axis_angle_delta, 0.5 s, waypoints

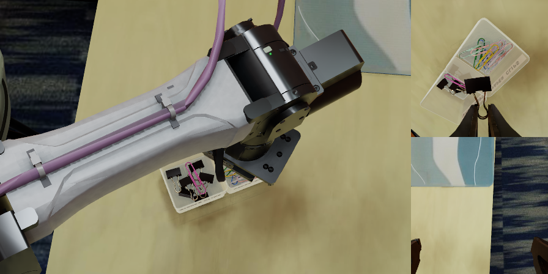R 279 -358 305, 48 -1 -88, 0 -100 1, 90. L 229 -41 113, -2 4 -100, -45 -89 -2, 8. Camera 60 -12 789, 27 2 -96, 6 -100 0

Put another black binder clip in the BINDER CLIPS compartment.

right position: 0.0 0.0 0.0
left position: -2.2 4.2 -0.6; rotation: 0.11 0.31 0.94 38.7; gripper: 0.4
